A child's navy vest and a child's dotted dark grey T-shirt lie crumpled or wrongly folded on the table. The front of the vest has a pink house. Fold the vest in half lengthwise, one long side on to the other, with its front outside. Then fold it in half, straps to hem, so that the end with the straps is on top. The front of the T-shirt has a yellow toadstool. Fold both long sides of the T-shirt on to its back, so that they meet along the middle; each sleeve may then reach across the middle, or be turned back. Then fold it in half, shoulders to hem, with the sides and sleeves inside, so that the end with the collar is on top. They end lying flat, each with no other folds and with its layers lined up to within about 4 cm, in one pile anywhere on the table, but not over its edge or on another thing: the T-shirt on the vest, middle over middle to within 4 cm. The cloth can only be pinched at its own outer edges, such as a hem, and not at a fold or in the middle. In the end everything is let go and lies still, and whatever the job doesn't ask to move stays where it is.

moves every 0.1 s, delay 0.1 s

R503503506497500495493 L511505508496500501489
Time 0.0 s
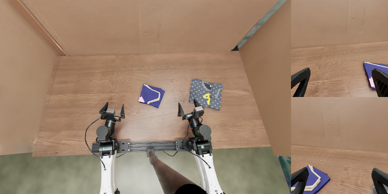C570 R557678304474498597597501526093 L452684301517505598598503483093

R506507512494499490493 L523510517492500501489
R507506515493498487500 L526515522488498502494
R505499515494495484494 L522516518486493503486
R503489516497493482494 L521508514487491503486
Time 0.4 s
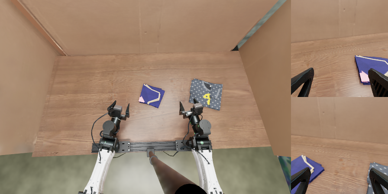C570 R561687308477514596597497523085 L463692305524519595597503475079

R502483514500493483500 L516493513493491501493
R502484513500492483492 L517488515494490500486
R504485514499492483493 L523491517493491499486
R505485514499492484500 L526492516493493499493
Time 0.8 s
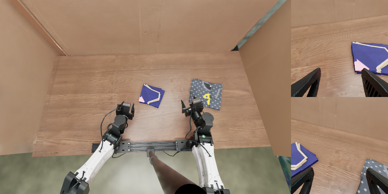C570 R563690312476527593595485528075 L471699307521537591597506476059

R506488513498492484493 L528495518492493498486
R507488514498491484493 L531496520491493498486
R507487515498491484500 L533495521491494497493
R508488517498490484492 L535497521491495497500
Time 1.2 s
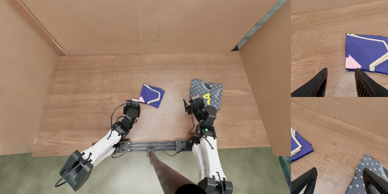C570 R566694315476541588590476536067 L481704310516552584597507477042

R509489519497489485492 L538497522491495497500
R509488520498489486500 L539499521491496497500
R509488522498487486491 L540499522491496497500
R510490522498487486491 L542501522490497497500
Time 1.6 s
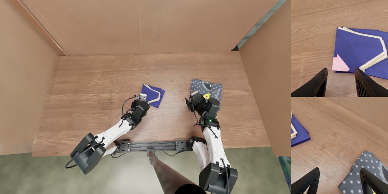C570 R569698319474555579583471547058 L491709315512566575598506479042

R510491523498487487500 L543501521490497496500
R511492524498486488491 L545502520489498496500
R512492526497485489491 L547504520488498496500
R513492526497485490500 L547504519489499496500
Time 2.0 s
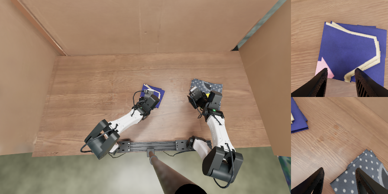C570 R573702323472567569574470560045 L502714320507577563598507480042

R513493528498484491500 L548505519489499495500
R514495529498484493500 L548506518488499496500
R514496529498484494500 L548507518488499496500
R517499533497481496500 L536502513493499495500
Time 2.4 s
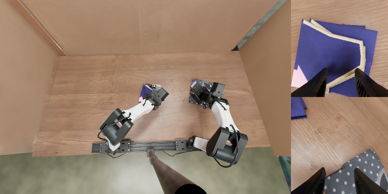C570 R577706329468577555564474573043 L514718324505587550598505481042

R519501537496479497500 L524497508498499495500
R515498532501483498500 L514493505501500496500
R515499533502482500500 L512493505501500497500
R517500534500481503500 L511494505501500497500
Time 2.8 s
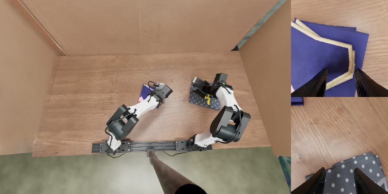C570 R583711336461583539551484585043 L518720326506589545598503481042

R516500534502483503500 L511494505501500497500
R517504534504483506500 L508496504
R515502533504484508500 L505498502
R517503536505485509500 L502500501
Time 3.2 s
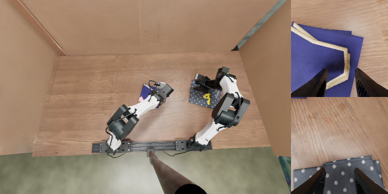C570 R588715343451583525538494592043 L520718327508588546598501481042

R511500525506489506500
R509498523508491506500
R509495522508493506500
R510498523507494507500
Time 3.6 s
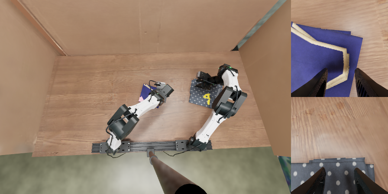C570 R592718349443580518528498596043 L521719327508588546598500481042

R509501519506495507500
R507500517506496506500
R506498515506496505500
R506497515506497505500
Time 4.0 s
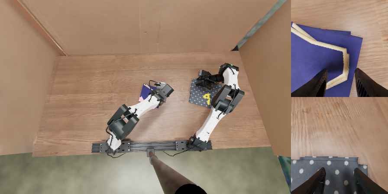C570 R594720353437576516523499597043 L521719327508588546598500481042

R507498515506497505500
R507499514505498505500
R505498511505498504500
R504497509505499503500
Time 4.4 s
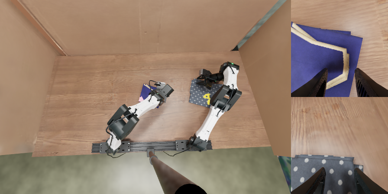C570 R595721355434574514520499598043 L521719327508588546598500481042

R502495508505500502500
R502495507505500502500
R502495506504501502500
R502495506504501502500
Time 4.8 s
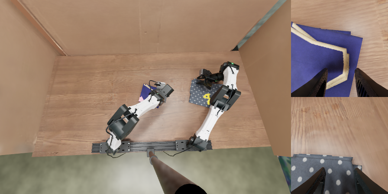C570 R595721356433573514519498598043 L521719327508588546598500481042

R502496505503501501500
R502498504
R501500502
hold
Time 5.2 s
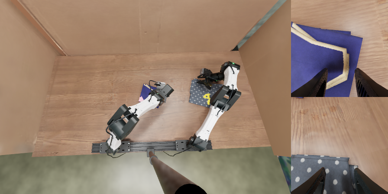C570 R596720357433572517520496598043 L521719327508588546598500481042

hold
hold
L503506499501503500500
L506511497501506500500
L505516494499508501500
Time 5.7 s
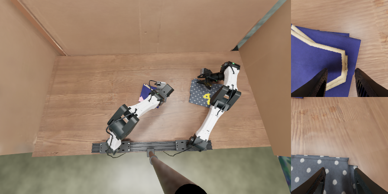C570 R596720357432572517520496598043 L522718328511587548598499481042

L500521489497509504500
L496524488496508505500
L494522488497507505500
L493521489497505505500
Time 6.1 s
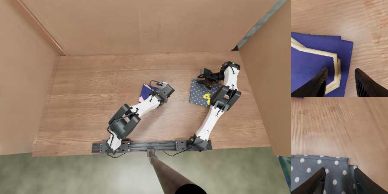C570 R596720357432572517520496598043 L525720329515586548597497475042

L492521489497504505500
L492522490497503504500
L491521490497502504500
L491518490497502504500
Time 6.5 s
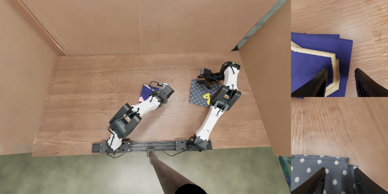C570 R596720357432572517520496598043 L526722328516586548596498473042

L491515490497502504500
L491514490497502504500
L491513490497502504500
L491513491497502504500
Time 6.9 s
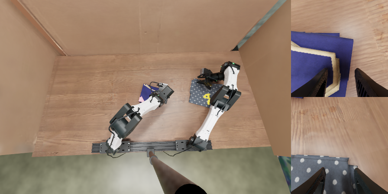C570 R596720357432572517520496598043 L525724328515587548596498473042

L494510493498501503500
L496506496
L498503497
L498503498
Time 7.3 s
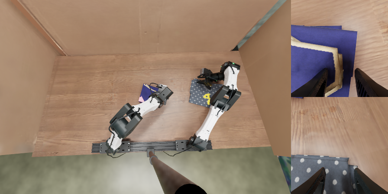C570 R596720357432572517520496598043 L524726326514588546596500471042

L498502498
L498502499
L498502499
L498502499
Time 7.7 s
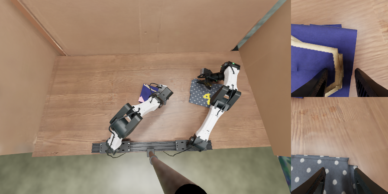C570 R596720357432572517520496598043 L524726326514588546596500471042

L498501499
hold
hold
hold
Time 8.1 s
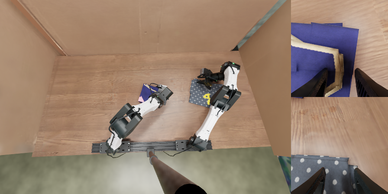C570 R596720357432572517520496598043 L524726326513588546596500471042

L500501499499500500460
L500500499499500500460
L500500499499500500482
L500500499499500500489
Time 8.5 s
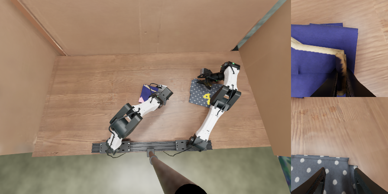C570 R596720357432572517520496598043 L523726326513588546596501471012

L501500500499500500489
L501500500499500499489
hold
hold
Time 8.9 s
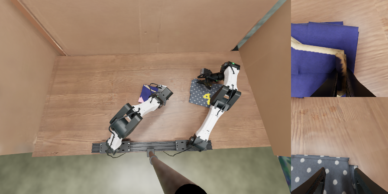C570 R596720357432572517520496598043 L523727326513588546596501471012

hold
L500499502
L500499502
L500499502
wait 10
L501477501500501496490
L500456501498502492490
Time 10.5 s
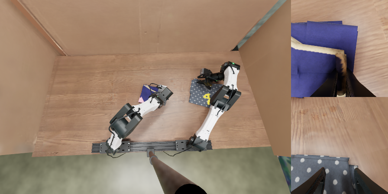C570 R596720357432572517520496598043 L523727325513589545596500471012

L501435503498502488490
L504415510501502483490
L508426513505501484490
L509427511505502484490
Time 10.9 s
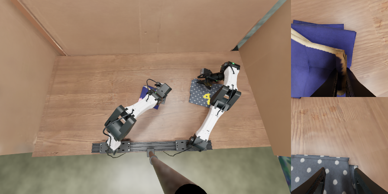C570 R596720357432572517520496598043 L522715324519591537595492471012

L506428505502503485490
L506418505502504483490
L507428508505503485490
L509425506505504484490
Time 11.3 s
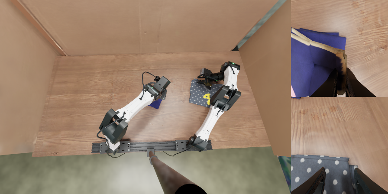C570 R596720357432572517520496598043 L523699325529590534594481471012

L507426502502504485490
L507417503502504483490
L509410504503504480490
L509411502502505480490
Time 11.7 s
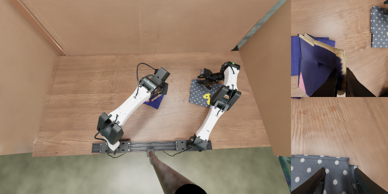C570 R596720357432572517520496598043 L525681325540587530590469469012

L509414500500505478490
L510420501498504477490
L507449500497503483490
L506472500498502489490
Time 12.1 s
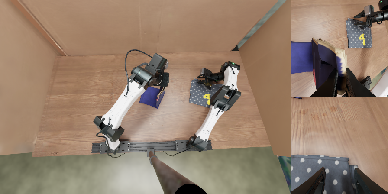C570 R596720357432572517520496598043 L527657325557578527581452467012

L503487499499502494490
L501490501501501496490
L499488502503500496490
L498487502503499497490
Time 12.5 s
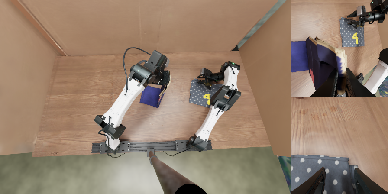C570 R596720357432572517520496598043 L529655325561576522578447468012

L498487502503499497490
L499487501503499498490
L499490500503500498490
L499492500
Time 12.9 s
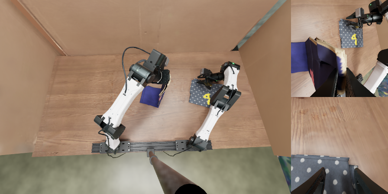C570 R596720357432572517520496598043 L528653325562575523578446468012

L498495499
L498496498
L498496498
L499497498
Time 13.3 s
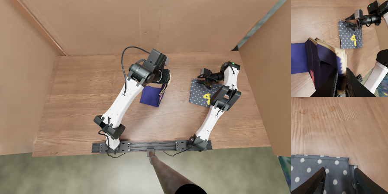C570 R596720357432572517520496598043 L528652326562574524577446467012

hold
L500502500
L500503500
L500503500
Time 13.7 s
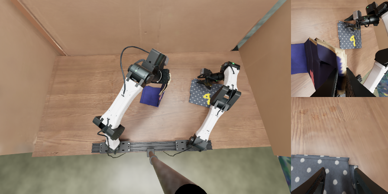C570 R596720357432572517520496598043 L528651325563574525577445467012

L500503500
L500503500
L500503500
L500503500
L500503500
L514506496498499499490
L528508491498498497490
L530509489497496497490
L535512483496496498490
L536511485497494499490
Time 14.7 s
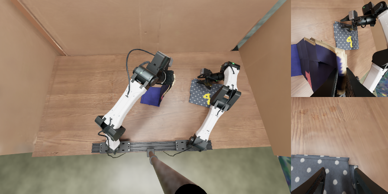C570 R596720357432572517520496598043 L535653324566571525575443466012

L530509488497493500490
L531516489497494502490
L534524492497494503490
L532528495498495504490
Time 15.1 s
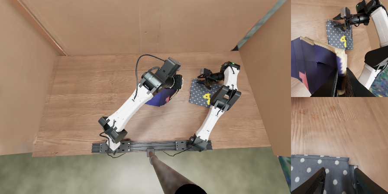C570 R596720357432572517520496598043 L545653319568569526573440467012

L533536494497495507490
L534539494498495508490
L532535495499496508490
L530535497500496507490
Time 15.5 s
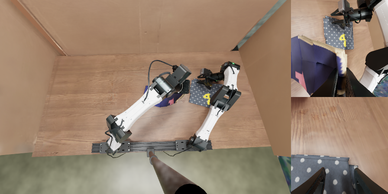C570 R596720357432572517520496598043 L555661315564572526576444468012

L527530499502496505490
L525527499502496504490
L517523498501496504490
L514528499500496504490
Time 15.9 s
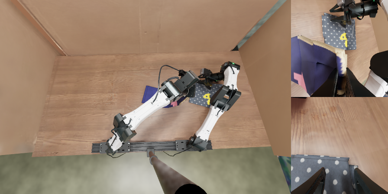C570 R596720357432572517520496598043 L562667314562574528578447468012

L512529499499497504490
L511533497498497505490
L511533496498498505490
L510532496498498505490
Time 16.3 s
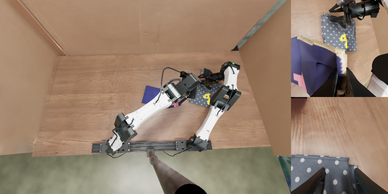C570 R596720357432572517520496598043 L564670314562573530578447468012

L509531496498498506490
L509530497498497505490
L510529497498497505490
L509530497498498505490
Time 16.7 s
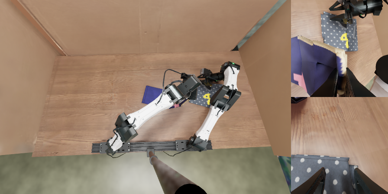C570 R596720357432572517520496598043 L566673314561573530579448468012

L508527497498498505490
L506525497498498505490
L506522497498498505490
L506522497498498504490
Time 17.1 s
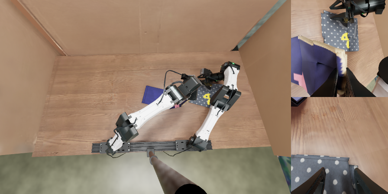C570 R596720357432572517520496598043 L567675314561574530579448468012

L506521497498498504490
L505521497498498504490
L504518497499498504490
L502511499499499503490
L500504501
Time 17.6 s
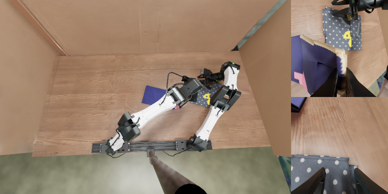C570 R596720357432572517520496598043 L568680313558576529581450469012

hold
L499497501
L499496500
L500497500
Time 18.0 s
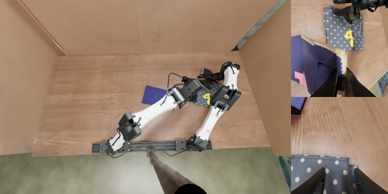C570 R596720357432572517520496598043 L568681313557577529582451470012

L500496501
L500496501
L501495501
L501495501
L501495501
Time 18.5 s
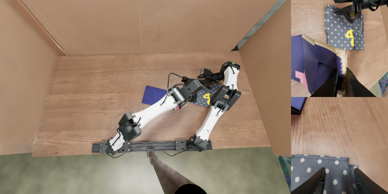C570 R596720357432572517520496598043 L568681313556577529582451470012

L501497501
L500498501
hold
L501498501
hold
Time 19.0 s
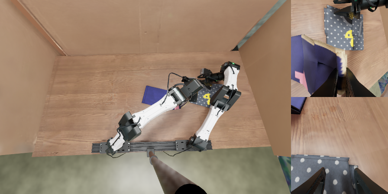C570 R596720357432572517520496598043 L568681313557577529582451470012

hold
hold
hold
hold
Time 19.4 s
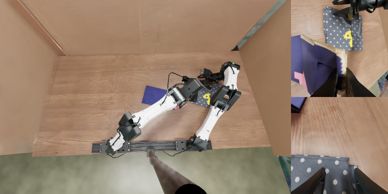C570 R596720357432572517520496598043 L568680313557577530582451470012

L491499503503499507490
L483498506505498514490
L473493513508497519490
L468491518511496520490
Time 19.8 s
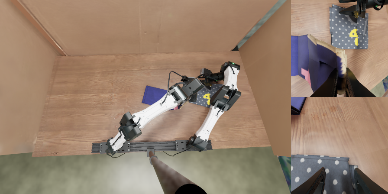C570 R596720357432572517520496598043 L564680313549582530586459471012

L463490521510496516490
L460490522509496512490
L458491522507495509490
L452490521505495506490
